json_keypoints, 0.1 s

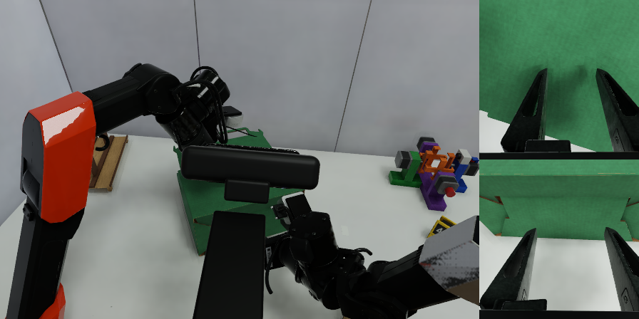R 237 -47 106, 78 50 -38, 51 -86 -6, 57. L 335 78 157, 30 -29 -91, -66 -75 2, 41. Camera -154 -37 593, 77 10 -63, 13 -99 0
{"right": {"points": [142.6, -106.5, 151.4, 216.9, -14.1, 108.7, 256.3, -80.0, 104.0]}, "left": {"points": [298.3, 112.5, 266.1, 314.7, 55.0, 157.6, 354.9, 101.0, 156.5]}}

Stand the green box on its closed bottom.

{"right": {"points": [172.1, -126.8, 179.0, 251.9, -46.3, 135.9, 270.8, -75.0, 131.3]}, "left": {"points": [293.1, 132.2, 272.6, 327.1, 83.6, 167.9, 339.9, 98.9, 166.8]}}
